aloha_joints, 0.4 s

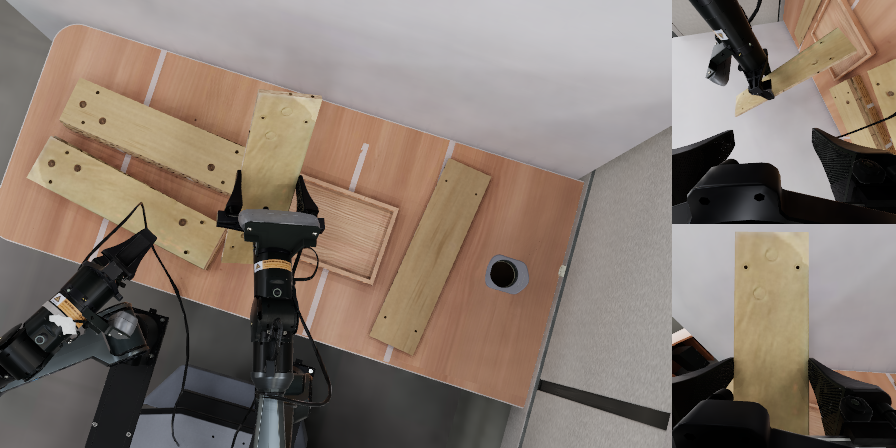R joints 13 57 -48 17 14 0, 312 -28 327, 88 37 -29, 29 -91 -29, 91. L joints -51 23 -55 28 59 82, 155 113 376, 88 -36 -31, -17 37 -91, 99. Camera 137 -197 1521, 12 4 -99, 33 -94 0
[-0.891, 0.399, -0.962, 0.495, 1.034, 1.427, 0.99, 0.234, 0.995, -0.829, 0.297, 0.253, 0.006, 0.92]

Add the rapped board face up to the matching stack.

[-1.062, 0.324, -1.005, 0.573, 1.044, 1.423, 1.00, 0.305, 0.926, -0.932, 0.458, 0.450, 0.029, 0.51]
